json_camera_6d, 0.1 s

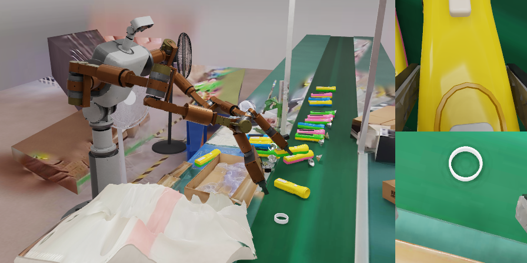R 263 215 1548, 45 85 27, -8 34 -94, 72. L 454 99 1980, 68 68 27, 12 26 -96, 47. Camera 861, 0 -94 -34
{"right": {"position": [0.263, 0.215, 1.548], "rotation": [0.890, -0.399, -0.222, -0.079, 0.344, -0.935], "gripper": 0.072}, "left": {"position": [0.454, 0.099, 1.980], "rotation": [0.724, -0.683, -0.102, 0.115, 0.264, -0.958], "gripper": 0.047}}

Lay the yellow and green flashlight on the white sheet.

{"right": {"position": [0.263, 0.215, 1.548], "rotation": [0.890, -0.399, -0.222, -0.079, 0.345, -0.935], "gripper": 0.073}, "left": {"position": [0.454, 0.098, 1.980], "rotation": [0.724, -0.683, -0.102, 0.115, 0.264, -0.958], "gripper": 0.028}}
